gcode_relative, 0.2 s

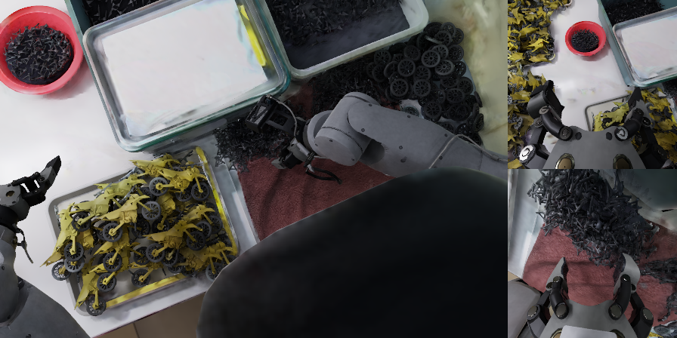R 340 -105 27, 19 30 -93, 57 -81 -15, 87. L 457 348 211, 80 -22 -56, -27 -96 -1, 121. Camera 194 29 944, 14 -6 -99, -37 -93 0

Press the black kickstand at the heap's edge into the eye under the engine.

T1 G91 G1 X0.2 Y1.3 Z0.1 A-0.1 B-0.4 C-1.2 S87.3
